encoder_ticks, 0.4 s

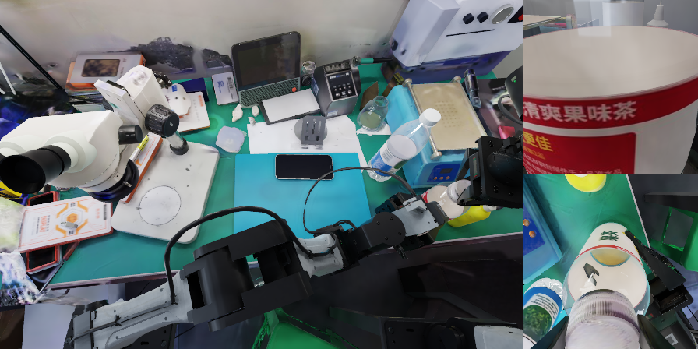R joints -1 85 79 -83 2 103, 251 -316 179, 1 -3 -100, -97 23 -2, 40. L joints -70 150 93 51 -4 -1, 247 -317 60, 41 -90 -10, -91 -42 1, 65. Camera 78 31 596, 42 2 -91, 4 -100 -1
2039,3021,2946,1103,2066,3215,40,1254,3756,3106,2632,2001,2038,65

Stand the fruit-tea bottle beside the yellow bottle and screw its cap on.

2027,3037,2962,1101,2052,3226,71,1241,3757,3107,2627,1928,2043,24
